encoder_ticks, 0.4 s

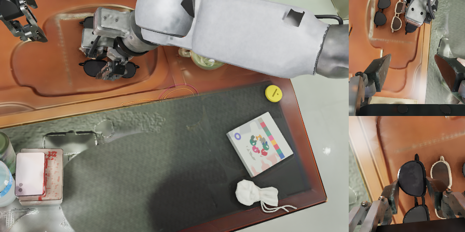R joints 12 86 -81 54 44 -34 -31, 545 117 54, 12 26 -96, 99 0 12, 42. L joints -27 -33 67 -87 -35 32 58, 521 235 269, 11 -36 -93, -97 -25 -1, 64. Camera 154 207 857, 31 -29 -91, -10 -96 27
2180,3028,1130,2667,2544,1658,1697,42,1744,1673,2816,1056,1650,2409,2706,64

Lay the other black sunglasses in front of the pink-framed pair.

2141,3053,1121,2603,2536,1693,1701,54,1744,1673,2816,1056,1650,2409,2706,64
